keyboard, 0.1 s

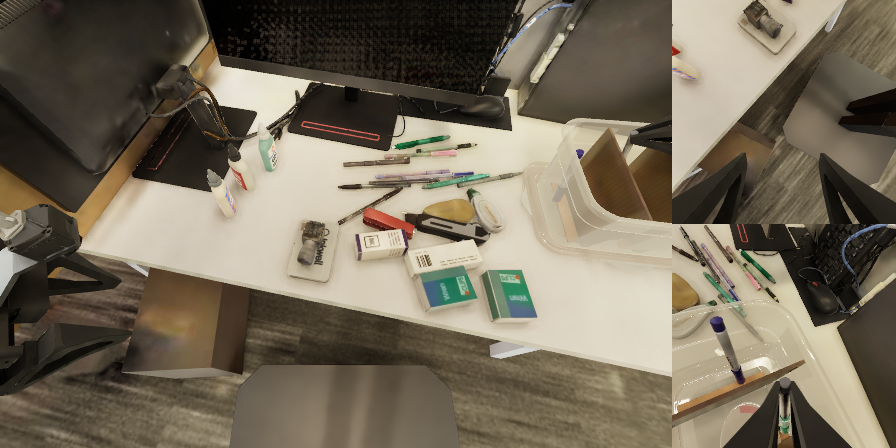R 455 317 335, -57 63 53, 52 -23 83, 8. L -217 291 73, 43 87 24, 49 0 -87, 56. Base. Camera 461, 0 87 50, 100 0 0

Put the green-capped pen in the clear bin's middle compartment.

R> a1 w1 x8
